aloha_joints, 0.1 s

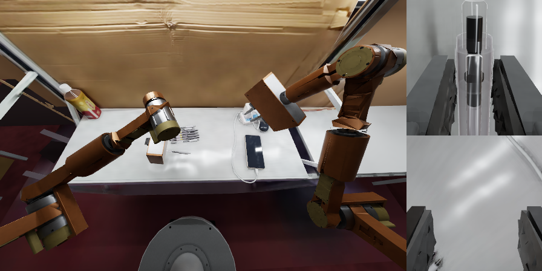R joints 143 -90 -77 -96 16 115 59, 644 -239 180, 31 25 -92, -64 -66 -39, 26. L joints 31 110 -55 -70 -15 120 -150, 538 103 74, -1 21 -98, 100 0 0, 10. Base. Camera 346 -65 558, 48 0 -88, 3 -100 1
[0.534, 1.926, -0.957, -1.217, -0.256, 2.102, -2.620, 0.12, 2.497, -1.563, -1.342, -1.671, 0.280, 2.010, 1.025, 0.31, 0.000, 0.000, 0.000]

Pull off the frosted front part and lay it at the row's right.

[0.534, 1.926, -0.957, -1.217, -0.256, 2.102, -2.620, 0.08, 2.503, -1.608, -1.386, -1.613, 0.291, 1.982, 1.220, 0.31, 0.000, 0.000, 0.000]
